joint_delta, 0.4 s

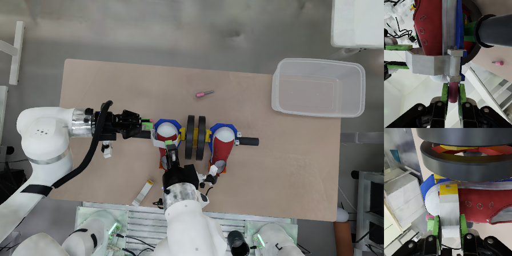R joints -32 -34 84 -133 32 165 120, 411 82 193, 63 29 -72, -75 -1 -66, 26. L joints -40 -5 37 -138 -80 111 -97, 483 159 169, 10 -93 -34, 61 33 -72, 12. Camera 448 11 819, 5 0 -100, 8 -100 0

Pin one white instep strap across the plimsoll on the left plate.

R517569491472508567451474 L500499500498498501502488
